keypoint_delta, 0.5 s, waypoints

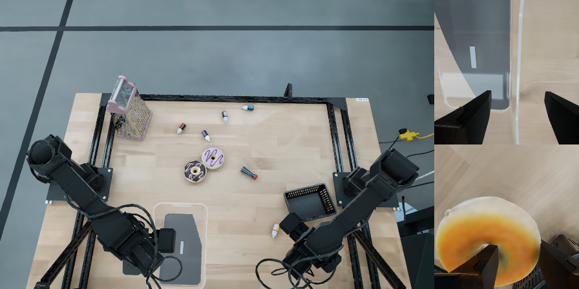R 284 966 105, 14 98 14, -69 0 72, 31. L -195 889 90, 8 100 0, -100 8 3, 42. Camera 1034, 0 91 41, 100 0 0

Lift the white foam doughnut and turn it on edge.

R455520525395492426417491405 L500500500495500500504500500
